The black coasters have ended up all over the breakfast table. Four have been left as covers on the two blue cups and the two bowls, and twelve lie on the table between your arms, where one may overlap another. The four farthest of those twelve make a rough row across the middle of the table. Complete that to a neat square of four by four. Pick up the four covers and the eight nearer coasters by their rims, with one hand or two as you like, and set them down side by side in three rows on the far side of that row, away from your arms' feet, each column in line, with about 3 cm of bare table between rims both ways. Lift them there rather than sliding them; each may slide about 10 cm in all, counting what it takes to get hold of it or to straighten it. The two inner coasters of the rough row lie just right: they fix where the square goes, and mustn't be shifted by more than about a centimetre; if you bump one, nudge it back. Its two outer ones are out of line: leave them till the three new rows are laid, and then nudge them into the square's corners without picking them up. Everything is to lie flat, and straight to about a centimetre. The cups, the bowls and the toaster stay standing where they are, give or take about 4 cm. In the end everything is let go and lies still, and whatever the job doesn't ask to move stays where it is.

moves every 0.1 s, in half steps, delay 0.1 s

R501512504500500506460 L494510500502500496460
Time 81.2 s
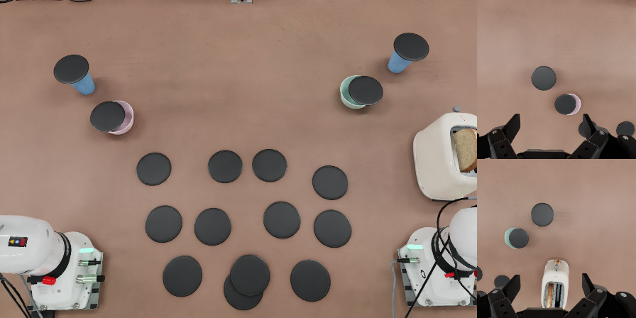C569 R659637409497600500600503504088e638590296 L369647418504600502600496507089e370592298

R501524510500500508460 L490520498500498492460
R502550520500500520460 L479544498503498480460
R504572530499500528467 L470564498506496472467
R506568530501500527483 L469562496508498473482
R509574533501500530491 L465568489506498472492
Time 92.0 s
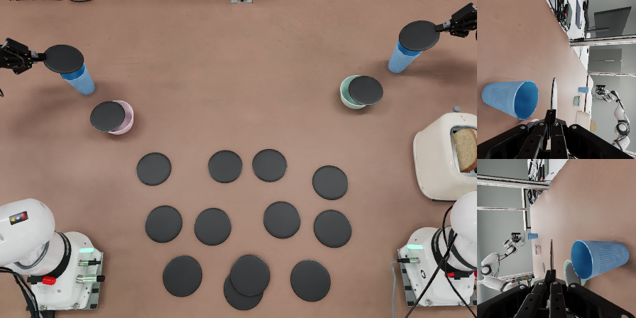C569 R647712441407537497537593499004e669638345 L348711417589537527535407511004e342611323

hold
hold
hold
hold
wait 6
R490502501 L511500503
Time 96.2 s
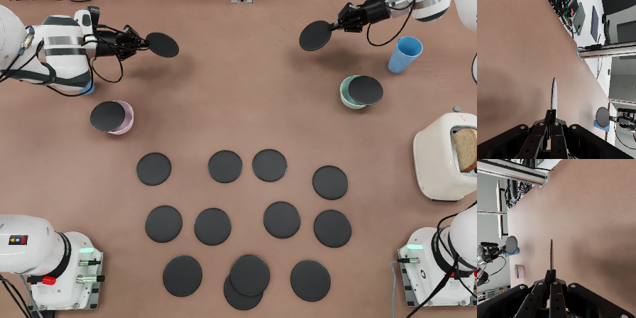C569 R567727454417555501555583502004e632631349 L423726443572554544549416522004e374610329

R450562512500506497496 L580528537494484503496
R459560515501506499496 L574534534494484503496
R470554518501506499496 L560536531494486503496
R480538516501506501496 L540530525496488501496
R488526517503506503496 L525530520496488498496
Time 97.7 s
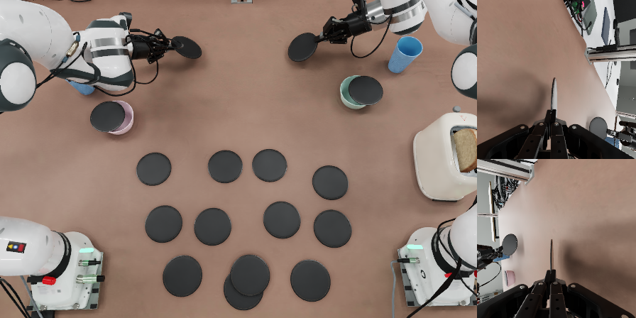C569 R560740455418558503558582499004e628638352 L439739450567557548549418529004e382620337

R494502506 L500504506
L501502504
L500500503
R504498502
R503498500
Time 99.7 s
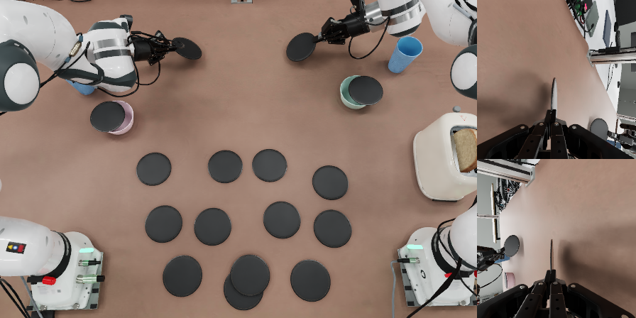C569 R559743455418557504557582500004e628639353 L439742450565557549549418530004e383621338

R501524504 L501524504
R501514510 L501514504
R501510510 L503508503
R500510508 L501510501
R500510508 L503510500
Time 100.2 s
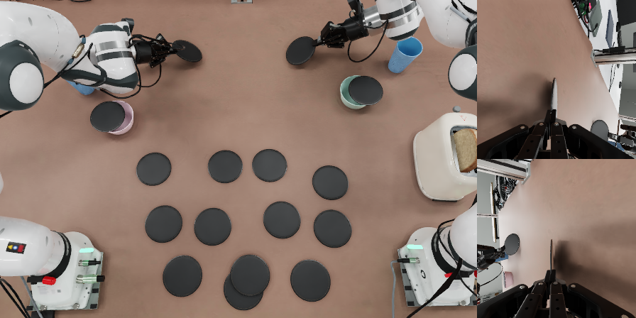C569 R559745455418557503557582500004e628641354 L439745450565557550549418530004e383623340

R500510508 L503510500
R500510508501502499518 L503508500500500500518
R500508508501502499518 L503508500500500500518
R508516509501502499518 L496514496500500500518
R514518506501500499508 L487516493500500500508
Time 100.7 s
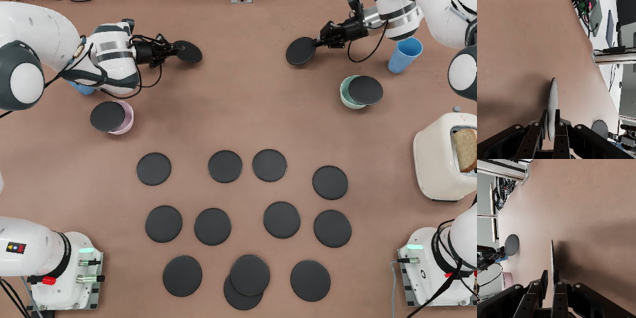C569 R560746455418557504557582500022e629642354 L439746450565557550549418530021e383624340

R520518503 L480516488
R525516503 L476516487
R530516502 L475514482
R531516501 L476514478
R530516499 L477512475
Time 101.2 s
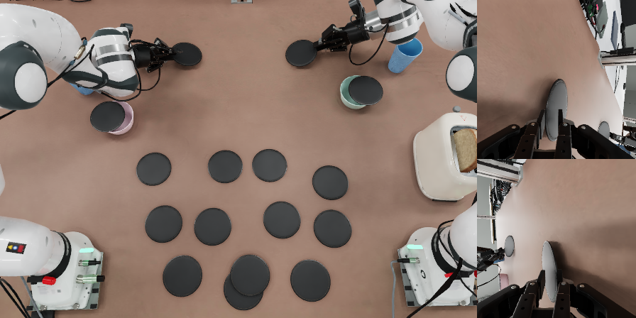C569 R564751456418557505557582500022e630645355 L435751449564559550550419530022e382625341

R530516499 L475512474
R534504498 L470498471
R537490498 L467486468
R543462495 L465458467
R544436494 L464430462
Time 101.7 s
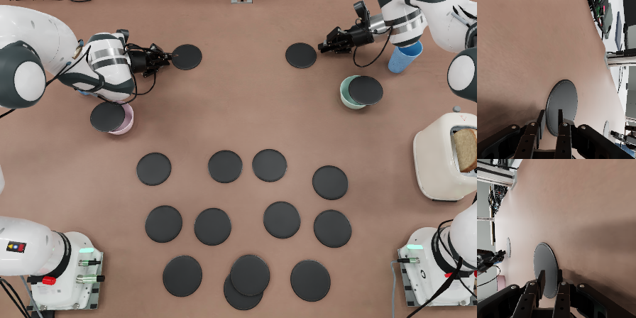C569 R569754457418557506557582500022e632646356 L430754447564559550550419531022e381625341

R534436487494498500518 L467420460500504494518
R525442477489500497518 L471420453500508494518
R514444462479504495517 L466416441499514493517
R510446449468510495505 L459414431496516490505
R508452445469508494500 L462424434495514491500
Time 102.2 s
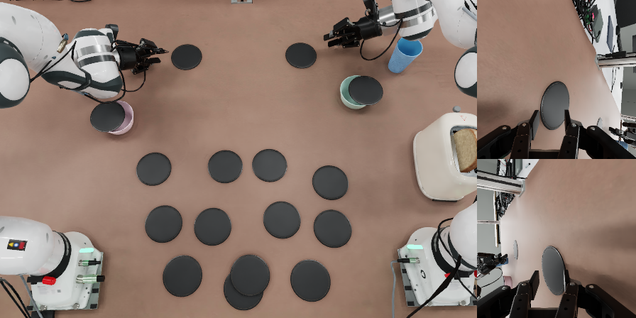C569 R572746459417555507555584496040e634643355 L425744445566556550550418526040e377618336

R510450441466510494500 L457420428493514490500
R513446438463512493500 L457416423493516490500
R513444435459514492500 L453412418493518490500
R513452441468510492500 L462428428493514493500
R511450439468510492500 L457436423493514493500
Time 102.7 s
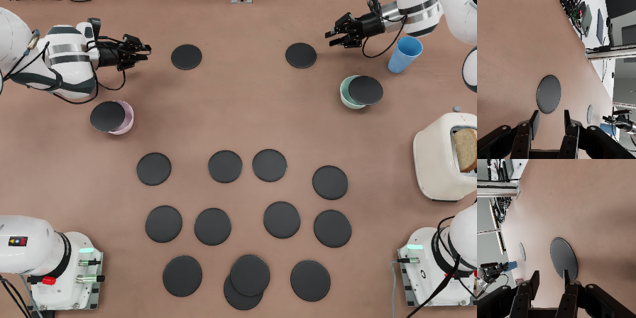C569 R571739455417555504553582477039e634637352 L416732439572553545549416522040e372610329

R511448437465512492500 L453444413492516491500
R513446435459514492500 L447446407492518491500
R513442432459516492500 L435454402492518491500
R513440432459516492500 L429462399492518491500
R514440431458516490500 L429470396492518491500
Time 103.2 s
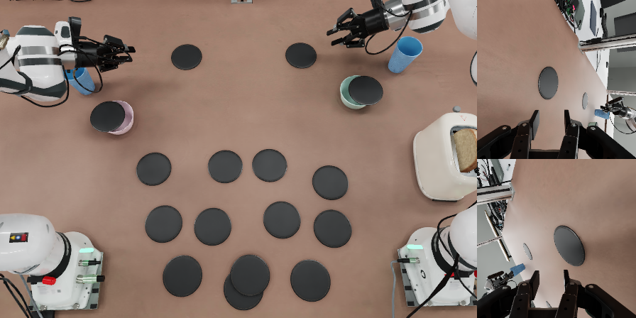C569 R571732450417555502550576458039e633630349 L406725429577551538548414517040e367605323

R513452438468510492500 L451478414493514493500
R514452440468510492500 L453482413493516493500
R514452437465512492500 L451484408496518493500
R516450435461514491500 L442484401496520493500
R516456441468510492500 L450484415497516494500
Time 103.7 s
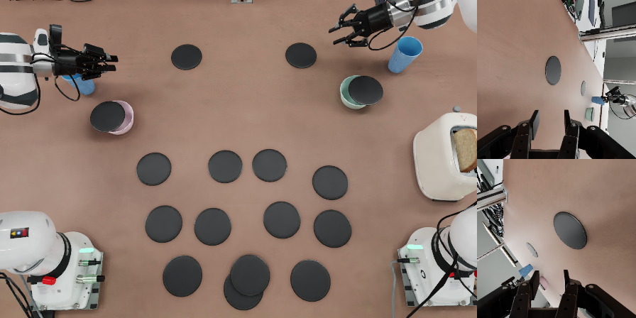C569 R570726446417555499545567441039e633624345 L395724419582548531545412515040e362603320

R516454438468510489500 L447484412497516494500
R516452435466512491500 L447484410497518494500
R516448432461514491500 L442484401497520494500
R516456438469510491500 L453484415499516496500
R517454437466510491500 L451492414497516494500
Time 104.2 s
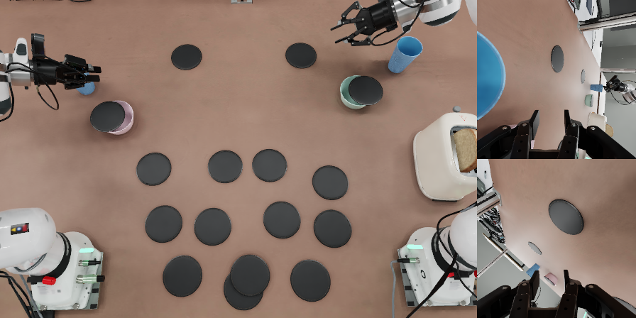C569 R570719442416555497539557428039e632620342 L383724409586545525544411511040e357603319

R517452434463512491500 L451500411497518494500
R519450430461514491500 L446508405496520493500
R523452428459514489500 L440524405497520491500
R529454426459516489500 L439540409497520491500
R533458424456516489500 L441550415496522490500
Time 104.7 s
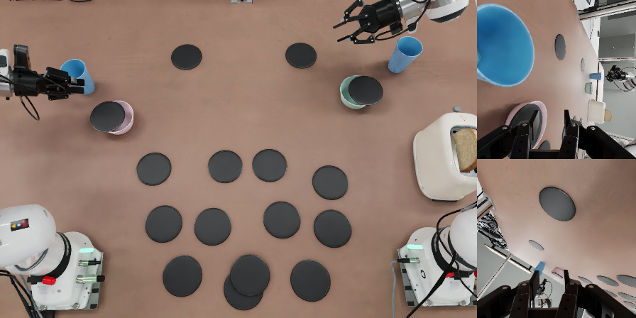C569 R570712437416554495532542415039e633615338 L372726397588543519542410506040e352604319

R530470433468510489500 L462538437496518493500
R540476429463512491500 L467546443495520491500
R551480423458516490500 L473554443496520493500
R548484429461514491500 L480546447496518493500
R559484422458516490500 L491546453496516493500
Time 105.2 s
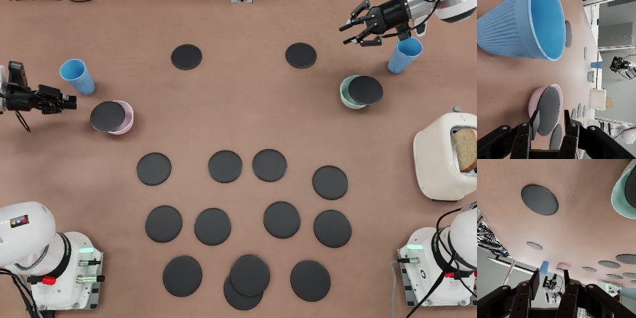C569 R574710432416553493524524406039e634611335 L365736389591540512540409503040e346611324

R564482417452518490500 L504542458496516493500
R573482408445522492500 L514530465496514493500
R579480406442524491500 L518520469494512494500
R580480404441526493500 L516508474496510496500
R577480404441526493500 L513498476496508496500
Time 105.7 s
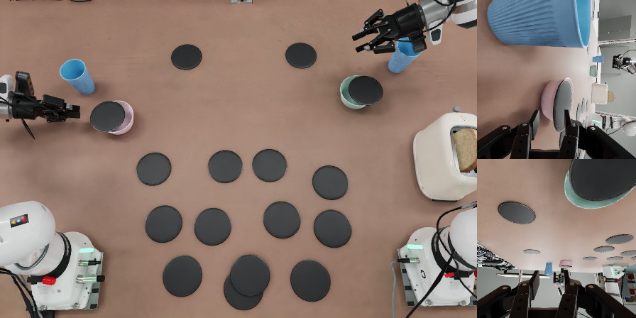C569 R584710424415551490510497401039e636609332 L366744387592538509538408502040e343616329

R575480404441524493500 L509492478497508497500
R573480403441524493500 L508490476497508497500
R570482406441524493500 L508490476497508497500
R570484408441526493500 L508492476496508496500
R567494420441526493500 L508492479496506496500
